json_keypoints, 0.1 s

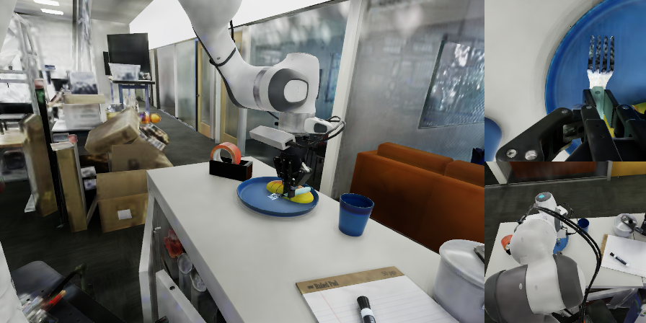R 587 -213 55, 0 -2 -100, 52 86 -2, 15. Camera -36 -402 349, 83 45 -32, 49 -87 5
{"arm": {"points": [587.8, -211.0, 174.6, 578.3, -228.1, 54.9, 596.5, -198.0, 54.3]}}

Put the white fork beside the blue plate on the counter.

{"arm": {"points": [567.4, -172.8, 190.9, 563.9, -182.7, 71.0, 571.4, -164.0, 70.9]}}
